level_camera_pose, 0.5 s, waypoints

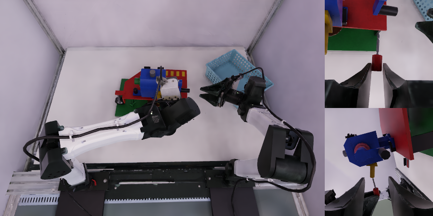R 182 647 417, -82 20 54, 9 97 -22, 36. L 63 623 328, 20 55 81, 96 -29 -4, 15. Camera 837, 1 88 47, 100 -1 0
R545662354418520554509597478036 L516656332520555581596471496015

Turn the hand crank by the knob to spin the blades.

R540665355416526547498586450036 L513653334515552584596473500000
